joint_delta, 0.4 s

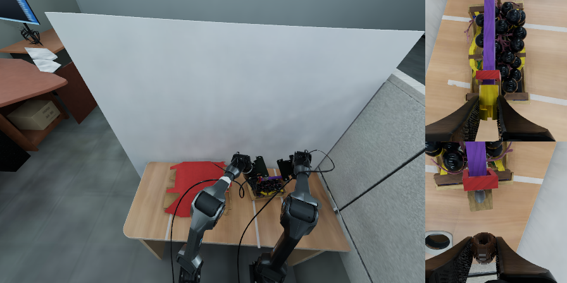R joints -19 110 -95 -11 62 -114, 416 -335 151, 24 -24 -94, 96 18 20, 24. L joints -31 110 -92 -20 57 58, 372 -121 144, 16 -43 -89, -98 -20 -8, 19. Camera -120 79 924, 69 3 -72, 8 -100 3

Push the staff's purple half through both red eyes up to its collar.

R507494516502494508476 L499502500496493502481
